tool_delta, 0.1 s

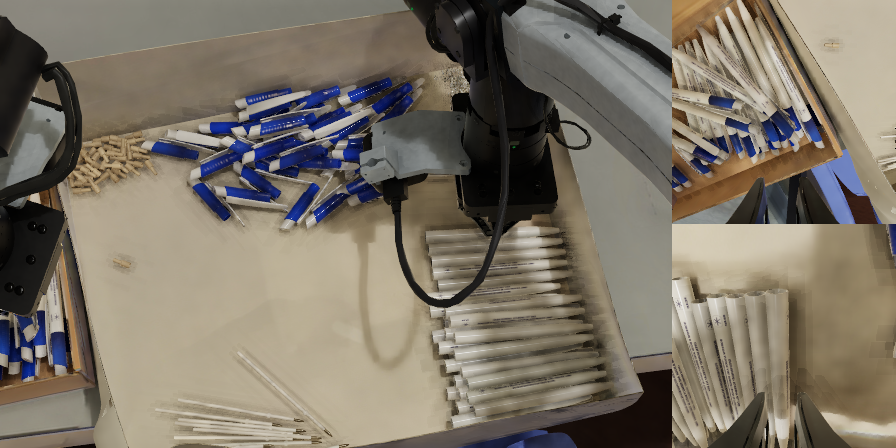R 119 830 259, 2 96 -28, -4 29 96, 16. L -224 711 187, -8 99 7, 95 9 -28, 18. Camera 856, 0 96 29, 100 0 0

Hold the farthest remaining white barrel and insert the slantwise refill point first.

R500500500500500500499 L513541502485501553499
